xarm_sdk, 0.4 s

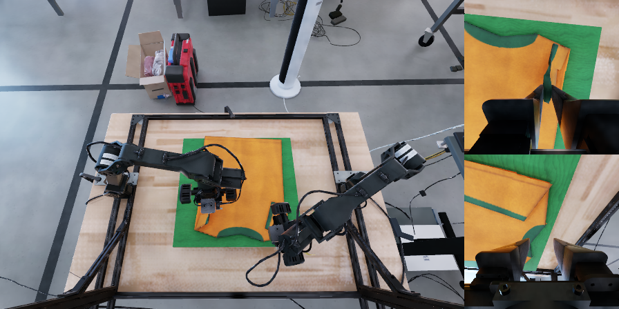R -186 -121 145, -6 44 -89, -99 -16 -1, 36. L -73 92 152, -20 2 -98, -6 100 4, 12. Camera -259 9 931, 42 1 -91, 0 -100 -1
right.set_servo_cartesian([-186.1, -120.8, 144.9, -179.1, 26.7, -80.1])
right.set_gripper_position(382)
left.set_servo_cartesian([-73.2, 92.1, 152.0, 177.8, -11.4, -176.0])
left.set_gripper_position(124)

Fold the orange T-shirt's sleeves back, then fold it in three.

right.set_gripper_position(388)
left.set_servo_cartesian([-75.4, 85.9, 146.7, 177.8, -10.6, -174.7])
left.set_gripper_position(0)
